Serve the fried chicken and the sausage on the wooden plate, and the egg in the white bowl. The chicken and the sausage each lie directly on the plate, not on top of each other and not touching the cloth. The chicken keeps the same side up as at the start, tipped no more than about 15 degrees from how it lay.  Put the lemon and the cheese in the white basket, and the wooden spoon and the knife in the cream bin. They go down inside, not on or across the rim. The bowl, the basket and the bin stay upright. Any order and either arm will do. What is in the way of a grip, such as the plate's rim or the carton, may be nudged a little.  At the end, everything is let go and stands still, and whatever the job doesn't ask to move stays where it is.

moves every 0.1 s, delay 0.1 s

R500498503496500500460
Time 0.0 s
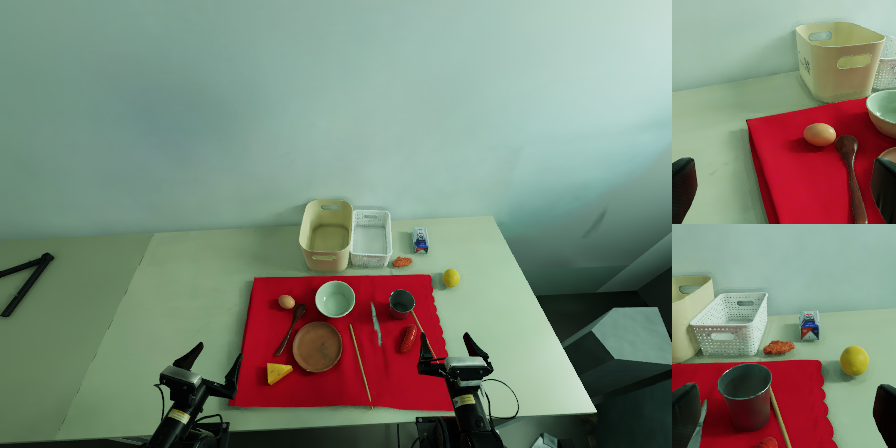C548 R559681318497516599600507501100 L423684311522523595597506476100

R500495506492500500460
R500492512486500500470
R499489516482500500489
R499493520479500501500
R498498522478499501500
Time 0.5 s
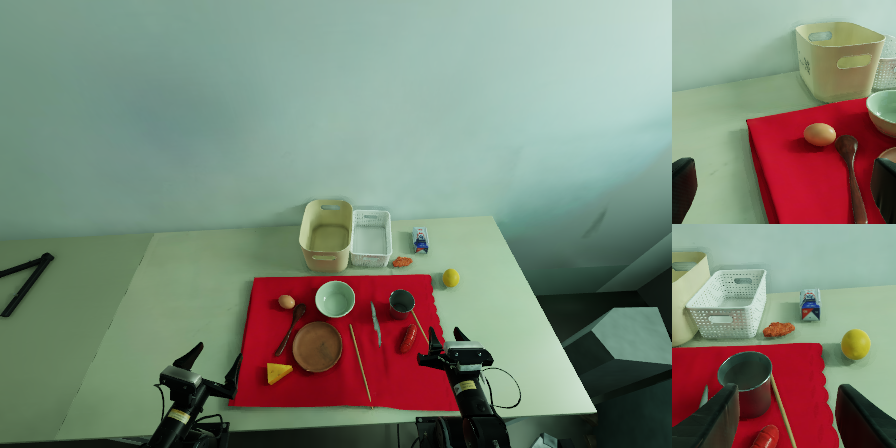C548 R559680322497533594600508500055 L423684311522523595597506476100

R497504521477500502500
R496508519477500503500
R494513515478502505500
R494516512478503505500
R493518508478506505500
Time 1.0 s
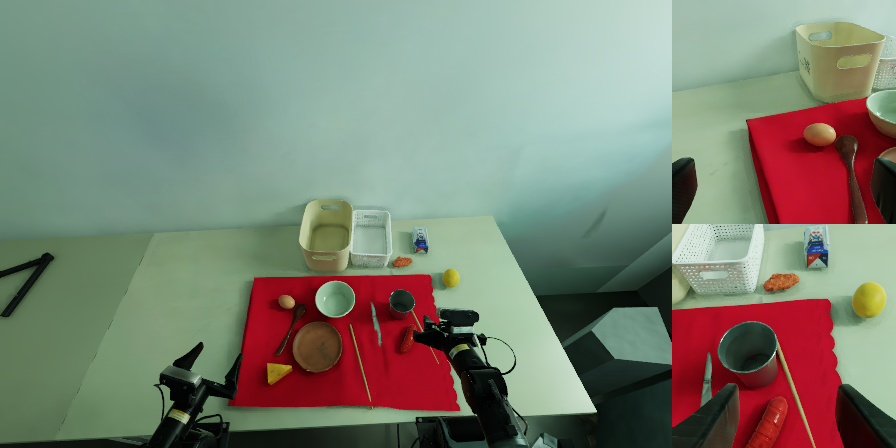C548 R557683329495561579599512497055 L423684311522523595597506476100

R493519506479508505500
R493520504480510505500
R493520503480511504500
R491521502480511503500
R490522501480511502500
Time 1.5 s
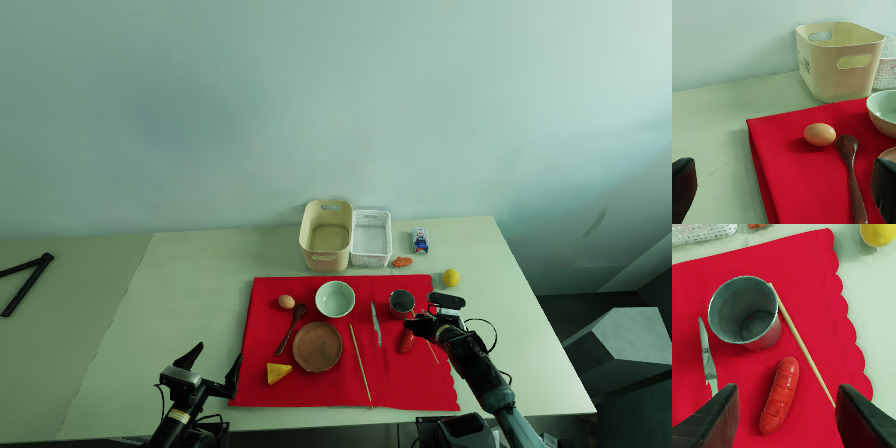C548 R553691331498582557597516481055 L423684311522523595597506476100

R490524500480512502500
R490525500480512501500
R491527500480513501500
R490528500480513501500
R491528500483512501500
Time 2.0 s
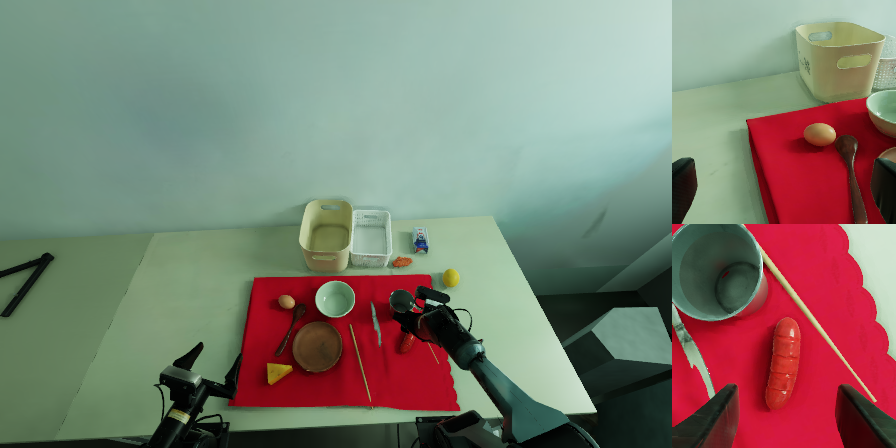C548 R549703331504595531592509462055 L423684311522523595597506476100

R493525500486510501500
R495521500489508500500
R496517501491506500500
R498514501494504500500
R499511501496502500500
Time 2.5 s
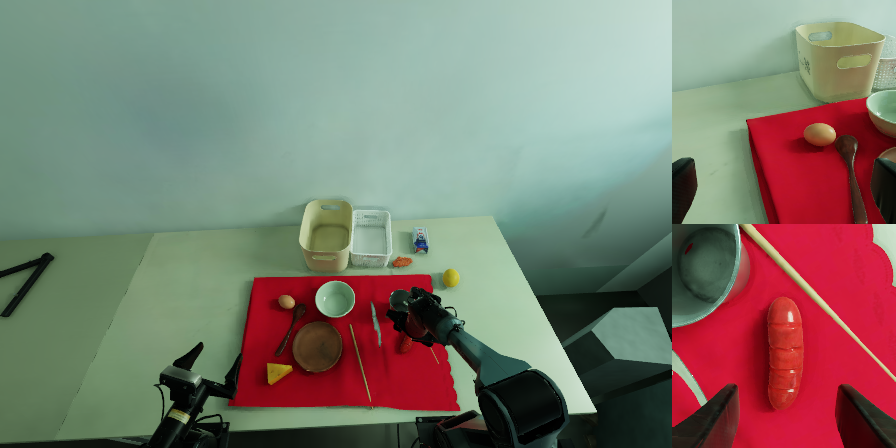C548 R547712331506599514587502451055 L423684311522523595597506476100

R499510502
R499510502
R499510503499502500500
R500511502
R500509500
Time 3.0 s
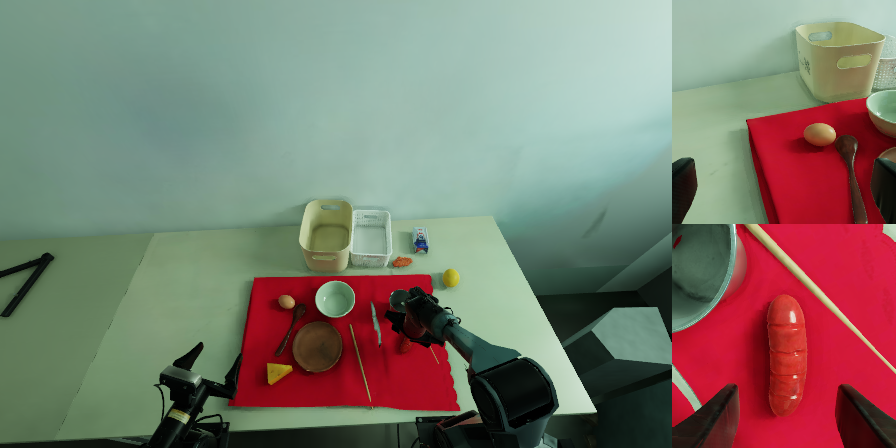C548 R546715331506599511586500450055 L423684311522523595597506476100

R501507500
R501505499
R501504499
R501504498
R501504498
R501503499
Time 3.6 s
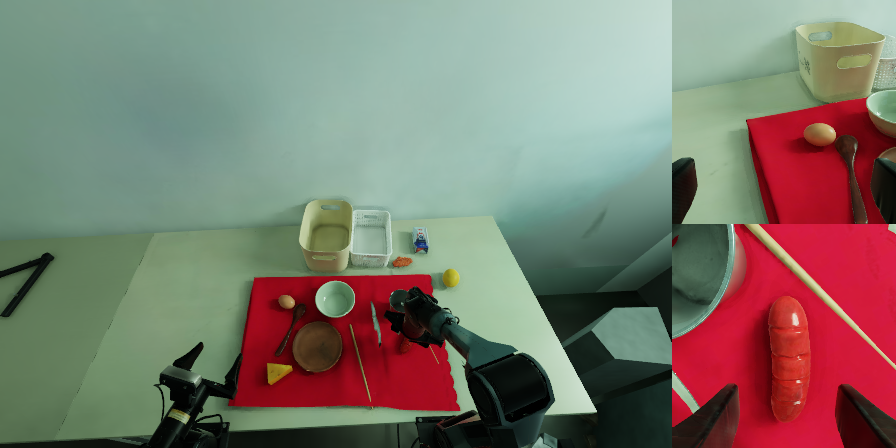C548 R546717331506599511586500449055 L423684311522523595597506476100

hold
hold
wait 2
R501509501499500500492
R502516501499500500492
R503519501
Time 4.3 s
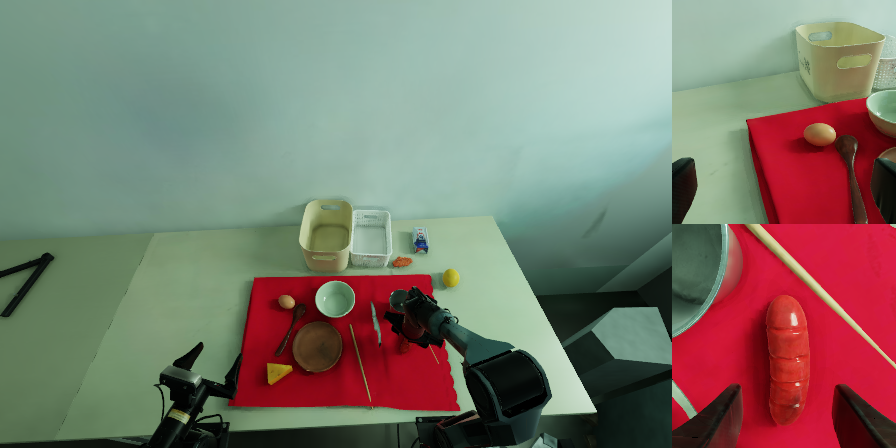C548 R546719331506599509586500449050 L423684311522523595597506476100

R503516502
R502513503
R502510503
R502509502
R502509501
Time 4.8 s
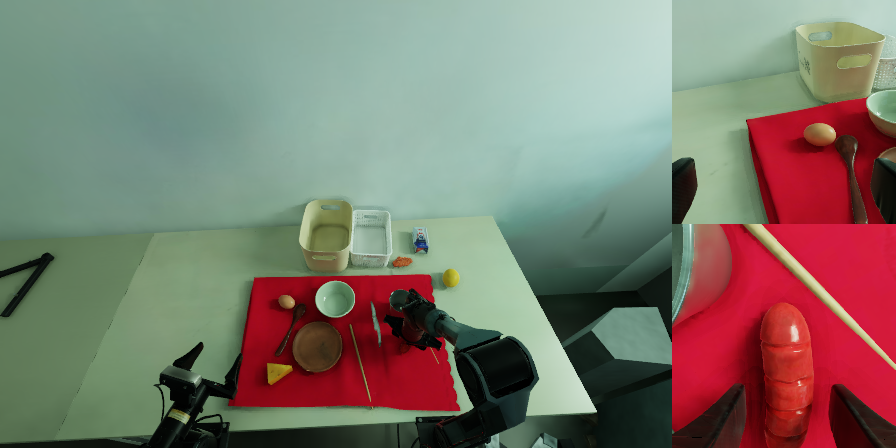C548 R547725332506599509586499449048 L423684311522523595597506476100

R502509501
R502508501
R501505501
R501502501
hold
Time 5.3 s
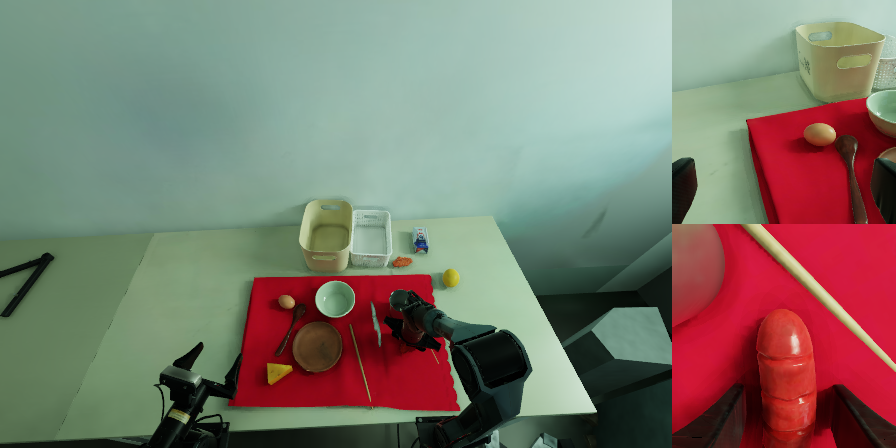C548 R547728332506599509586499449048 L423684311522523595597506476100

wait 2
R501500500500500500494
R501500500500500500494
R501500500500500500488
R500500500500500500488
R500500500500500500488
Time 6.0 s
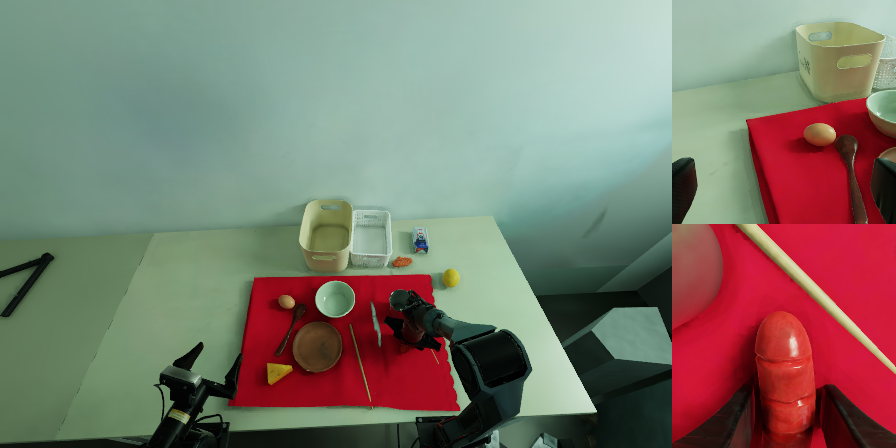C548 R547728332506599509586499448035 L423684311522523595597506476100

R500500500500500500488
R500500499500500500488
R500500500500500500488
R500500500500500500488
R500500500500500500488
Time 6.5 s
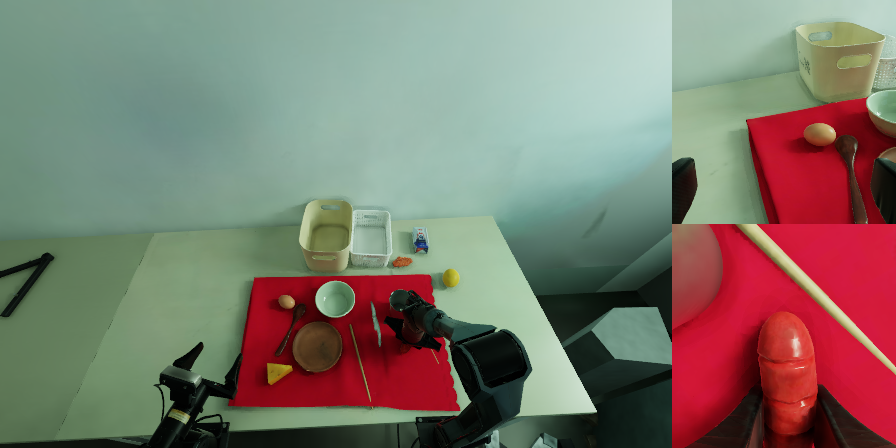C548 R547728332506599509586499448025 L423684311522523595597506476100

R500500500500500500494
R500500500500500500494
R500489499500500500494
R499477498500500500504
R499467498
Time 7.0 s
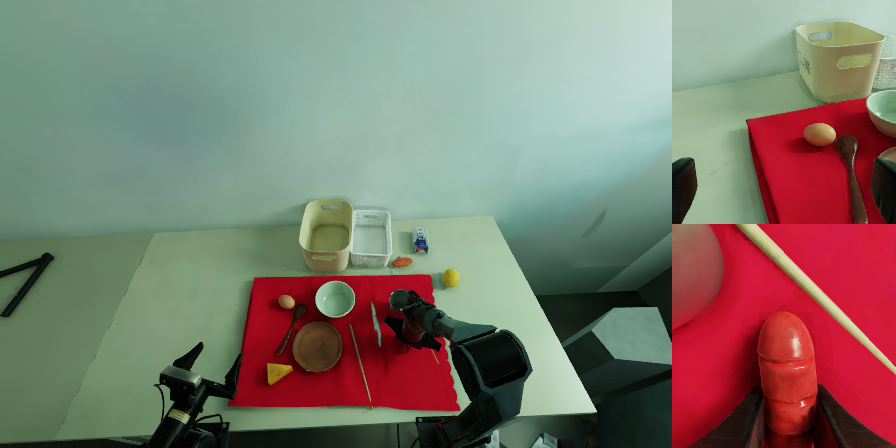C548 R548728332506599509586499448025 L423684311522523595597506476100

R497462500
R496472501
R496483501
R497491501
R496493502
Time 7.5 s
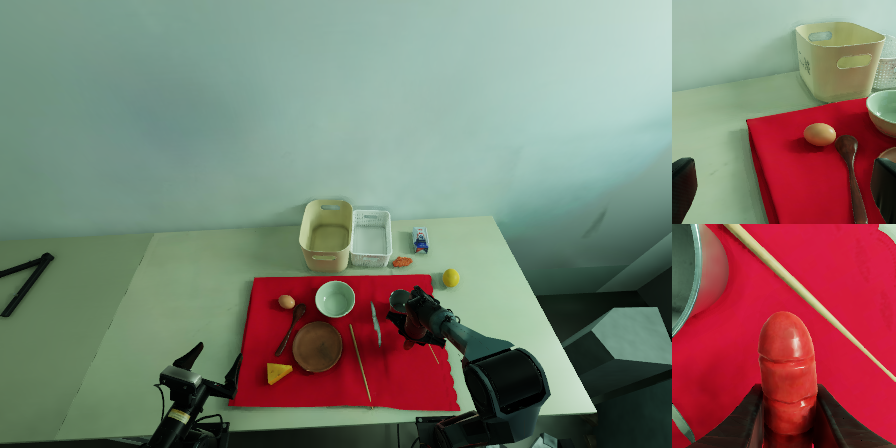C548 R548719331507599509585498447025 L423684311522523595597506476100

R496493503
R496493503
R497494502
R498497501
R499498500
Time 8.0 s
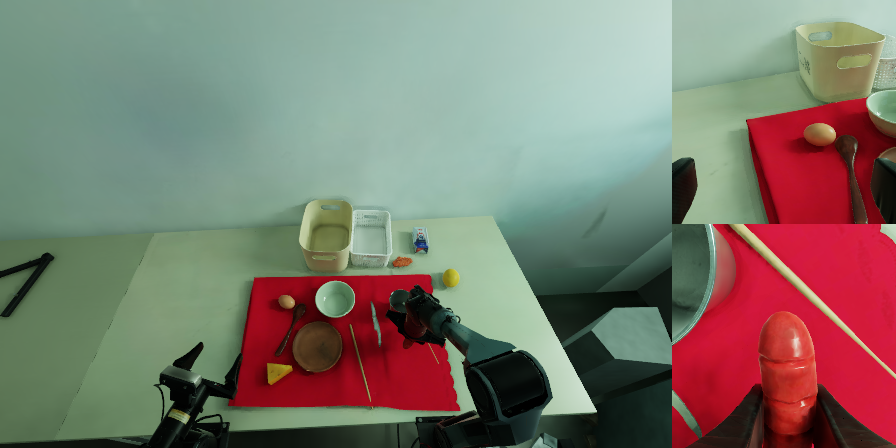C548 R547718332506599509585499448025 L423684311522523595597506476100

hold
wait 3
R494500497500498500500
R487499493500497500500
R477498488500495500500
R471498483499494500500
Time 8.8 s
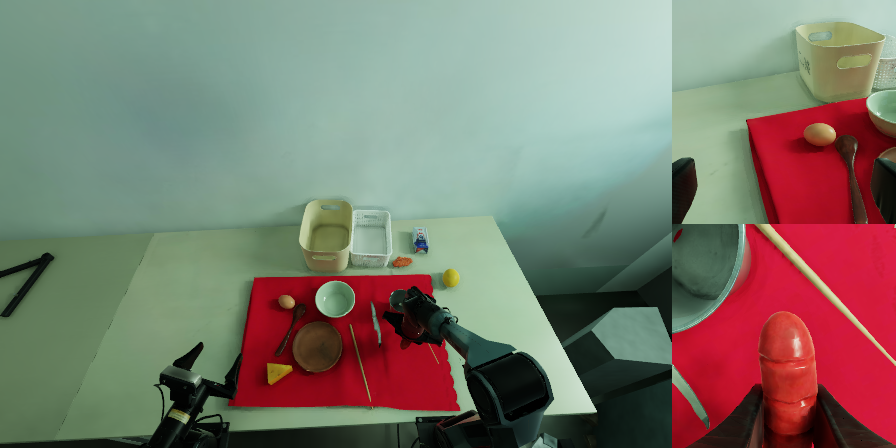C548 R544717331506599510587500451025 L423684311522523595597506476100

R467497483498492500500
R465497485498492500500
R463496490498491500500
R461495494499491501500
R461497497499491500500
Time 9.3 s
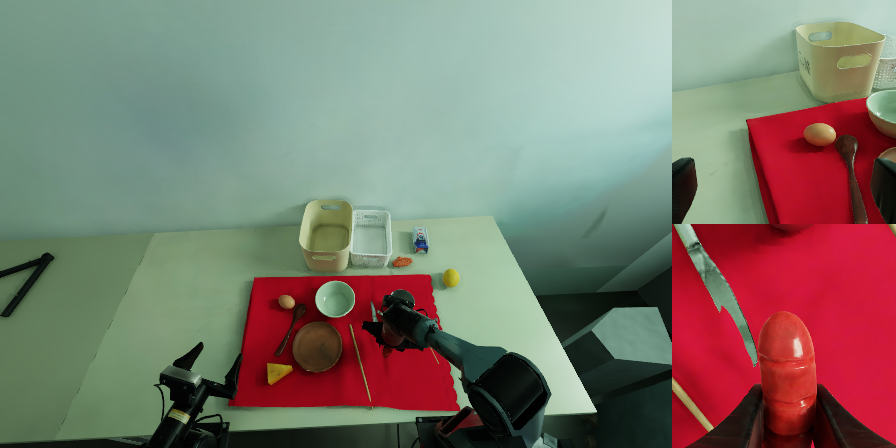C548 R529714326503599511594501465025 L423684311522523595597506476100

R462499497498491499500
R462499498499491499500
R462499499499491499500
R461500500499490499500
R461502500499490499500
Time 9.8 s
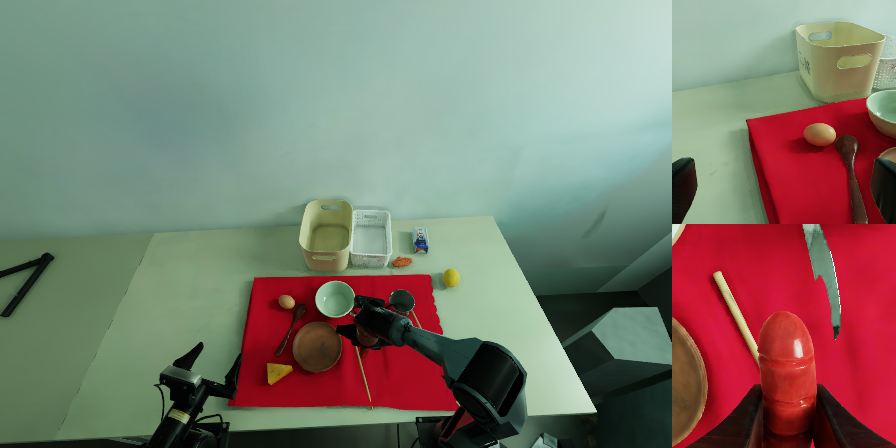C548 R512711325500599512598502481025 L423684311522523595597506476100

R462505500499490499500
R462508501499491498500
R463513502499491498500
R466517502499491498500
R478515501499494498500
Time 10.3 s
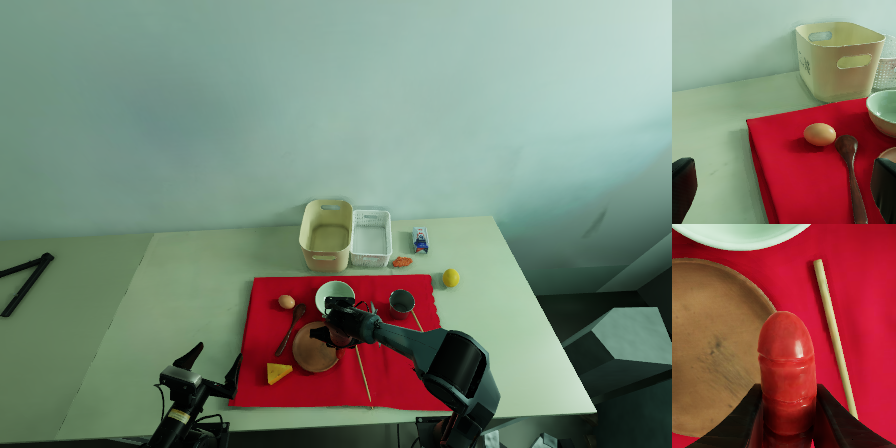C548 R495712325499599512600502494025 L423684311522523595597506476100

R483517501499496498500
R485518502500497499500
R485519503500497499500
R488517503
R491516504
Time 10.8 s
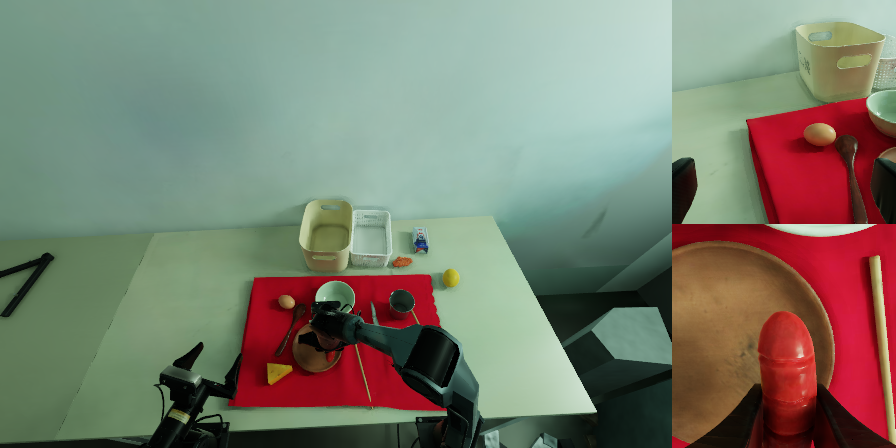C548 R488718325500599510600500500025 L423684311522523595597506476100

R495515503501498500500
R497514503
R498514503
R499515503
R500516502
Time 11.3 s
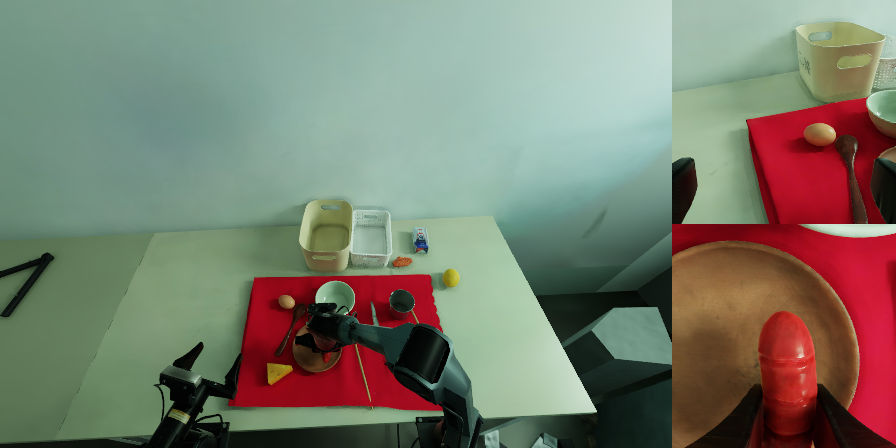C548 R485721326499599510600501501025 L423684311522523595597506476100

R501514501
R502511501
R503509501
R503509501
R504509500
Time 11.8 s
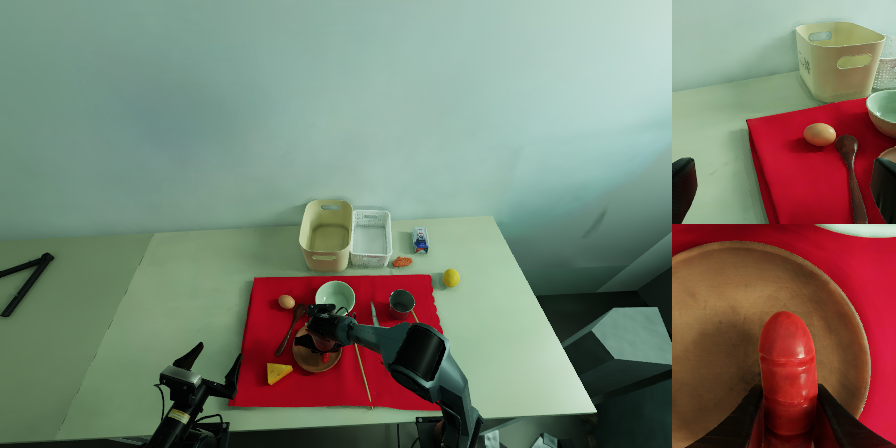C548 R485723326499599511600501502025 L423684311522523595597506476100

R503507500
R502504500
hold
hold
hold
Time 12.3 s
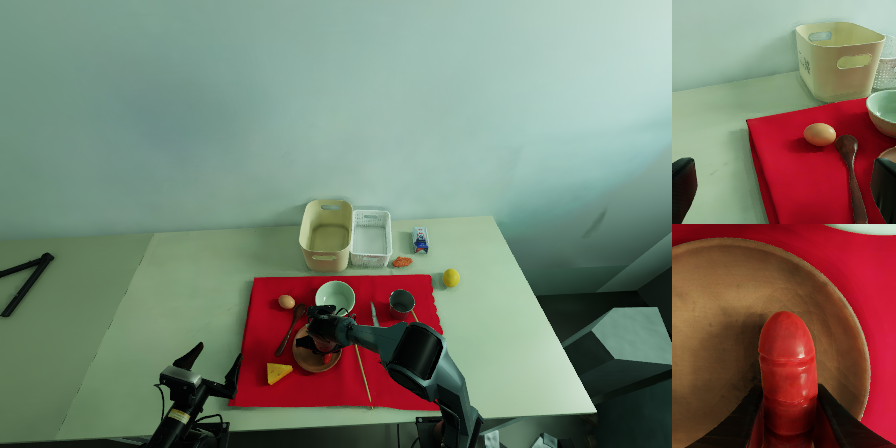C548 R485725326500599511600500503025 L423684311522523595597506476100

R500500500500500500525
R500500500500500500525
R500500500500500500515
hold
hold
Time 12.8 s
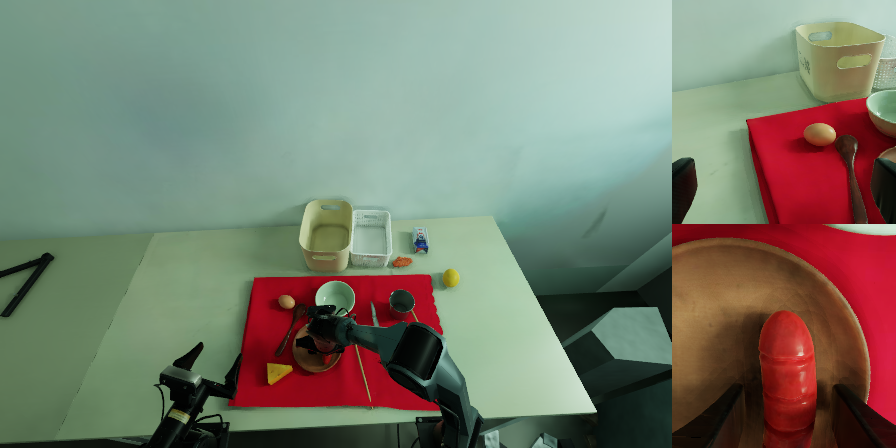C548 R485725326500599511600500503049 L423684311522523595597506476100

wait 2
R500493500 L501497502496500501500
R500486499 L502495505492500502500
R497476496 L503492510486500503500
R492465494 L505490514482500504500
R484461490502499502500 L504492518480499504500
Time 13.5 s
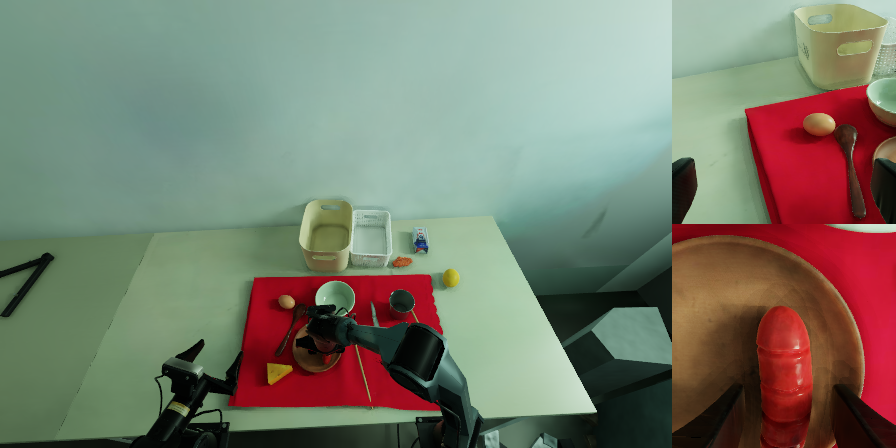C548 R485723325501599511600499503049 L423683312522533592597506475100

R478462486503498503500 L504495520479499504500
R475467483503498504500 L500498522478496503500
R473470482504498503500 L495499523478494503500
R471474482504498503500 L485499524480489502500
R470477481505497503500 L478499524482487501500
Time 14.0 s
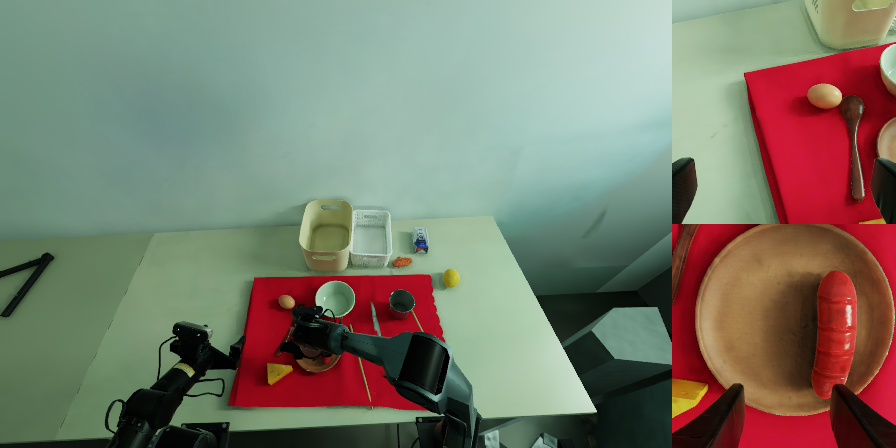C548 R476712319497599514600502507049 L423681321516560578597503477100

R468483481505497503500 L471498522485484499500
R468490481504497503500 L467497520487482499500
R468498483504498502500 L466496517488482498500
R469502485503498502500 L466495514488483498500
R479502491 L475496509491488499500
